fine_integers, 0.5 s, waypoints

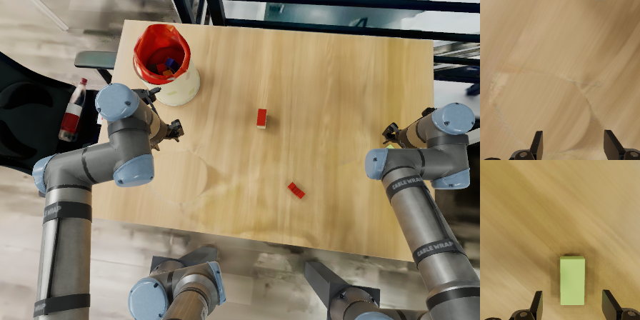R 539 -384 64, 0 0 -100, -70 -71 0, 60. L 441 325 221, -1 0 -100, 51 -86 0, 61. Camera 266 29 1027, 18 9 -98, 13 -99 -7
53891,-38364,6440,-29041,11907,-43,5994,44057,32545,22050,-30266,-8326,108,6055

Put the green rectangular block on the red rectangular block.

53489,-38755,5665,-29023,12082,101,6040,44062,32537,22050,-30261,-8350,102,6010
